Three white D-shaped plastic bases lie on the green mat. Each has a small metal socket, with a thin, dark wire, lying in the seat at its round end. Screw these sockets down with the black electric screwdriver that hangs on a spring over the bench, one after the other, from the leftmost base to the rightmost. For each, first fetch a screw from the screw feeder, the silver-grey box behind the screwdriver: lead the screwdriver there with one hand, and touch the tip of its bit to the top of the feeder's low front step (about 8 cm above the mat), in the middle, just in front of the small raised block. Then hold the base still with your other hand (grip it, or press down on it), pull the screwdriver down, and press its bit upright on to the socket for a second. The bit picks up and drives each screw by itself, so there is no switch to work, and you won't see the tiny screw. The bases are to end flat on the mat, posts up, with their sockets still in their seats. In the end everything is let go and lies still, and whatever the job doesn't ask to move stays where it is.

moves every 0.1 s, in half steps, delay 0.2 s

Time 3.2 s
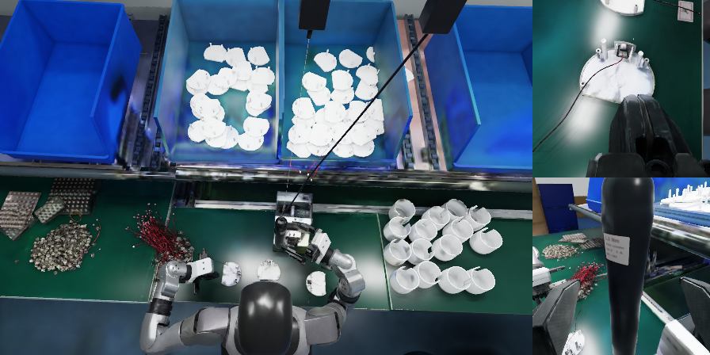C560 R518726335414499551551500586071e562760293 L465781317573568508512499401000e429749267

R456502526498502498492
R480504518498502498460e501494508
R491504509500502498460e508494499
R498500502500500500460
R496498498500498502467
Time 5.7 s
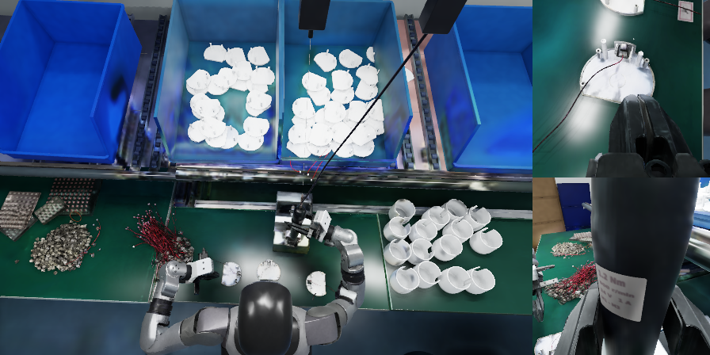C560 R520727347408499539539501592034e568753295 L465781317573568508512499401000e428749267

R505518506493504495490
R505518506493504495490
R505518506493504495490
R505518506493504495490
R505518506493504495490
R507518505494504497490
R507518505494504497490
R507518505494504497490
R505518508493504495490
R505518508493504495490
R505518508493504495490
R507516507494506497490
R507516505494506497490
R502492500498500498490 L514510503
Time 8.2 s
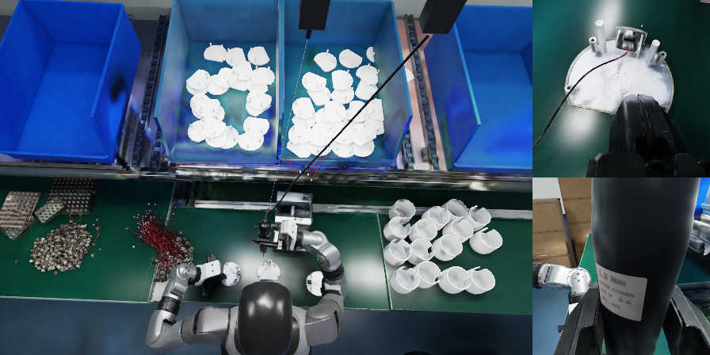C560 R492727333401499512512503599034e557756302 L470793318573568508512499401000e431753269

R415542453504476498490 L493516491492498505500
R437550466504482498490 L493516491492498505500
R466552479504490498490 L493516491494496505500
R481548486502494500490 L493516491494496505500
R491528491e494516482 L493516493494498505500
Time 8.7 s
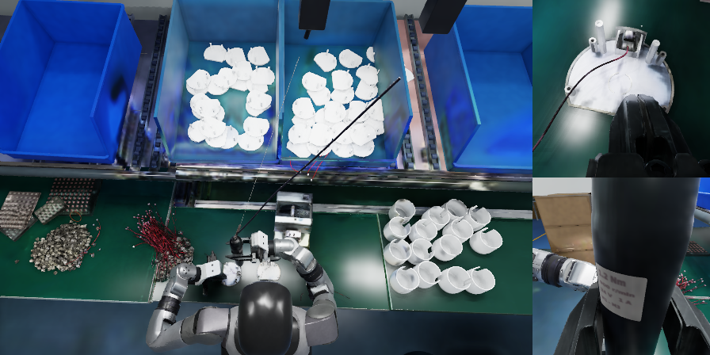C560 R474736324400500496496502600034e547760302 L470793318573568508512499401000e431753269

R493512495 L493516493494498505500
R495500494 L493516491492498505500
R500498496 L493516491492496505500
R500498496 L493516491492496505500
R499498494 L493516491492498505500
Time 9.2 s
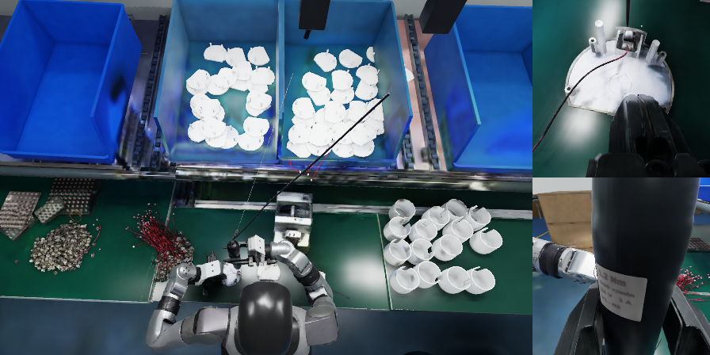C560 R473741323400500495495501600034e547762299 L470793318573568508512499401000e431753269

L493516491494498505500
L493516491494498505500
L493516491494498505500
L493516493494498505500
L493516491492496505500
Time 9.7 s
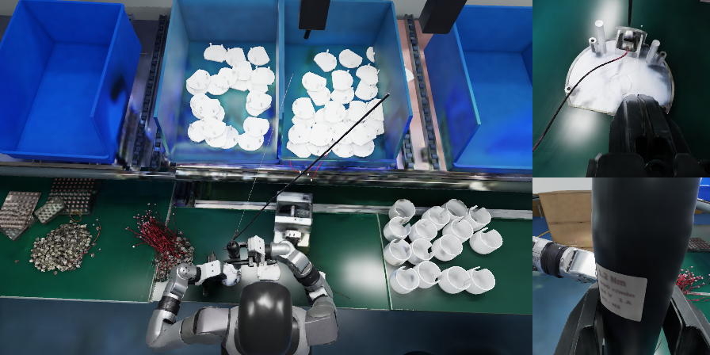C560 R472741322400500494494501600034e547762299 L470793318573568508512499401000e431753269

L493516491492496505500
L493516491492496505500
R498506500 L493516493494498505500
R496510500 L493516491494498505500
R496516500 L493516491492498505500
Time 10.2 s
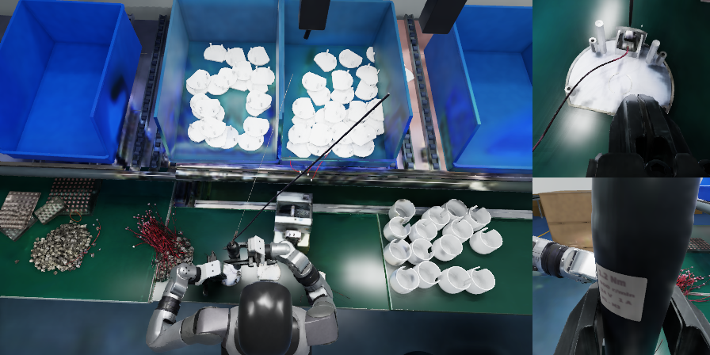C560 R472741322400500494494501600034e547762299 L470793318573568508512499401000e431753269

R498520500 L493516491492498505500
R498518500 L493516491492498505500
R500516502 L493516491494496505500
R500520504497502494490 L493516491494496505500
R503526506497502490490 L493516493494498505500
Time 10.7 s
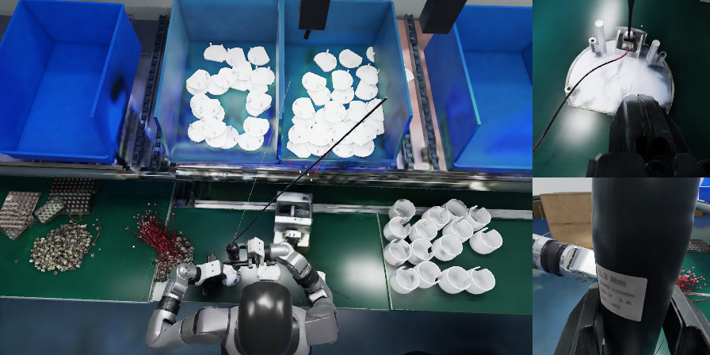C560 R472742322400499493493500600034e547763298 L470793318573568508512499401000e431753269

R501528506495502488490 L493516493494498505500
R503530508493504489490 L493516491492498505500
R501524506495502490490 L493516491492496505500
R503522506495502492490 L493516491492496505500
R503520506495502492490 L493516491492498505500
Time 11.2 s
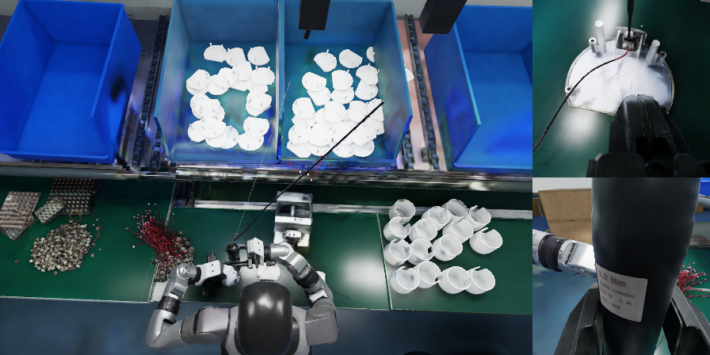C560 R472744322400501494494501600034e547763297 L470793318573568508512499401000e431753269

R503520506495502492490 L493516491494498505500
R503520506495504492490 L493516491492498505500
R503520506495504492490 L493516491494498505500
R502520504495502492490 L493516491492498505500
R502520504495502492490 L493516491492498505500
R502520504495502492490 L493516491492496505500
R502520504495502492490 L493516491494496505500
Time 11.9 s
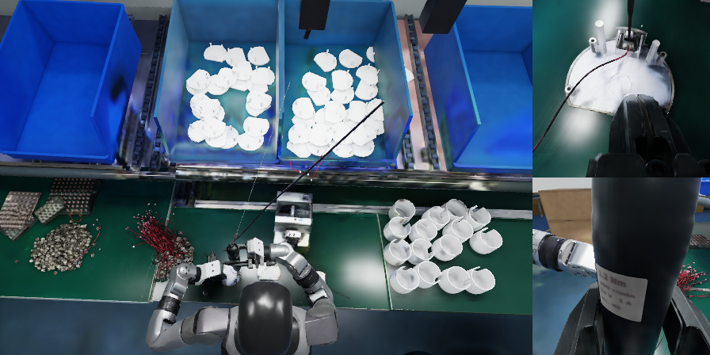C560 R472744322400501494494501600034e547763297 L470793318573568508512499401000e431753269

R502520504495502492490 L493516491494498505500
R502520504495502492490 L493516493494498505500
R502520504495502492490 L493516493494498505500
R502518504495502492490 L493516491492498505500
R502518504495502492490 L493516491492498505500
R502520504495502492490 L493516491492496505500
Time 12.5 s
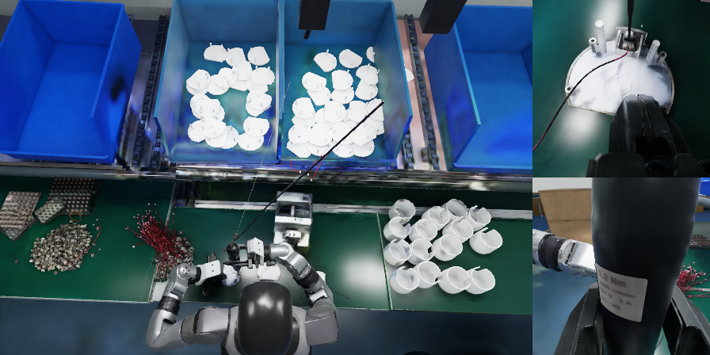C560 R472744322400501494494501600034e547763297 L470793318573568508512499401000e431753269

R502518504495502492490 L493516491492496505500
R500504500500500498490 L493516491492498505500
R500490498502498504490 L493516491494498505500
R500472500502502504490 L493500491495498507500
R500456502502508502490 L493482491497498508500
R509430507500514502490 L495452492499498510500
R517412507500516504490 L506426497505502510500
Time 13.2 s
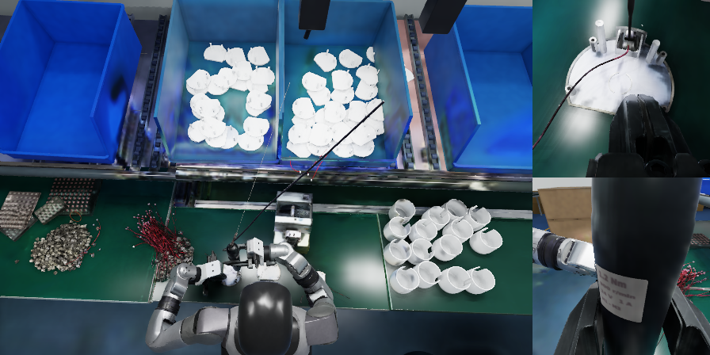C560 R472744323400502495495501600034e547763298 L470793318571570508513498401000e430752269

R542420516500518504490 L526432500507502509500
R565438526500518504490 L540450496505502510500
R594450540500522504490 L570478496505500510500
R611452548502524504490 L592498494505500512500
R621452549503524506490 L607514486503500514500
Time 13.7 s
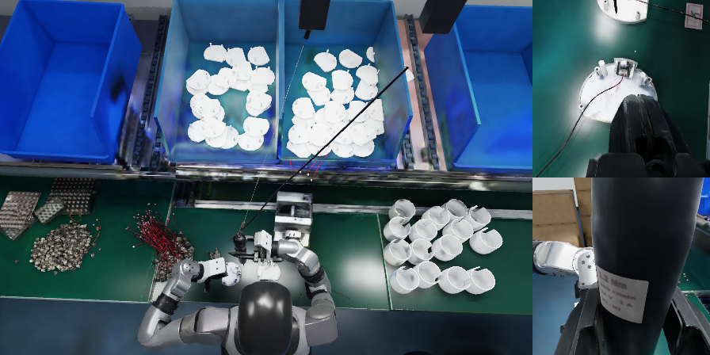C560 R480730327400502508509501600034e547759303 L473781318565575510512503401000e428747272

R621454547503524508490 L607522480499500514500
R621458547503524508490 L580526475495500514500
R623464551505524506490 L554528475493500515500
R607470551505522506490 L520524482493500511500
R593472552507522507490 L509512489497502506500
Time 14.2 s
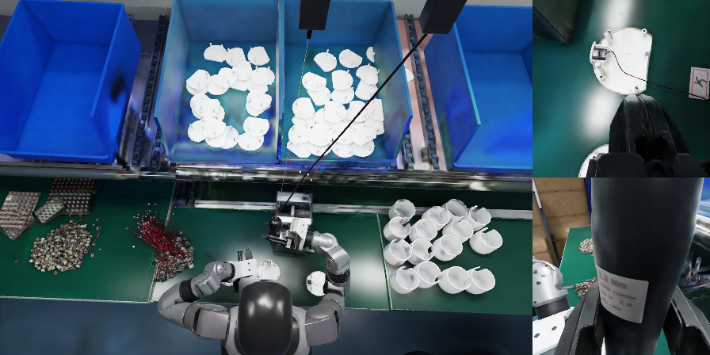C560 R505725338404504528528502596034e560754302 L495780319560578515511511401000e435754291

R561480553507518507490 L501506492
R541488553507516505490 L504502496
R519498534506510503490 L506498497
R510506517504506500490 L506498497
R505510506 L506498497e494490505
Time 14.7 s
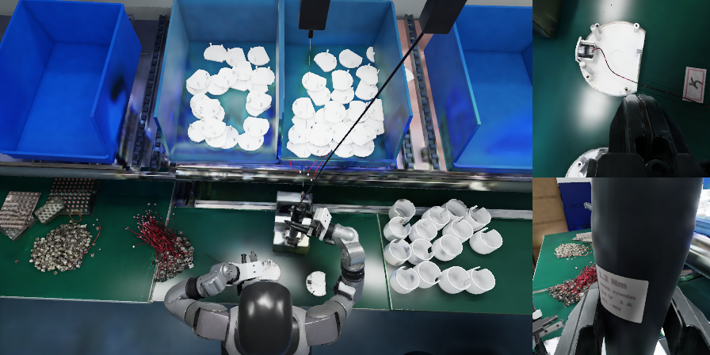C560 R520723348408501539539503592034e567751299 L497782317557581513511508401000e439756294

R502512504 L504498498e492488505
R502512504 L502500496
R504510504
R504510504502502500490 L498500504
R505514506498502498490 L496502504
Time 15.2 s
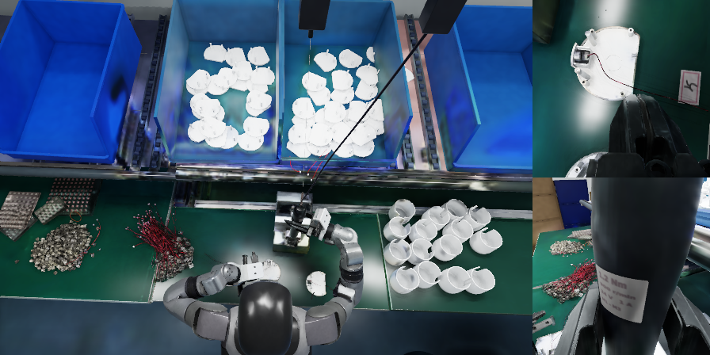C560 R520727349408501540540502592034e567753297 L498782316558581512508508401000e438755295

R505514510496504496490 L496502502
R507514509496506496490 Le492490503
R507514511496506496490 Le494490503
R509512511496506498490
R509512511496506498490
